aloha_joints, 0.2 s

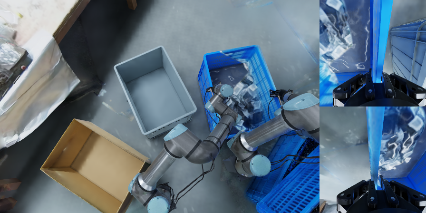R joints 15 -62 129 -175 -59 -59, 392 -735 364, 56 -11 -82, 19 98 0, 20. L joints 28 -36 69 -139 -71 -48, 580 -338 361, 41 -8 -91, 20 98 1, 29. Camera 206 150 1728, 27 -5 -96, -36 -93 -6
[0.481, -0.631, 1.208, -2.428, -1.239, -0.843, 0.33, 0.257, -1.079, 2.254, -3.048, -1.032, -1.035, 0.23]

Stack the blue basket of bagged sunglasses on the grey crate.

[0.482, -0.631, 1.205, -2.425, -1.239, -0.841, 0.01, 0.256, -1.081, 2.253, -3.040, -1.030, -1.035, 0.00]
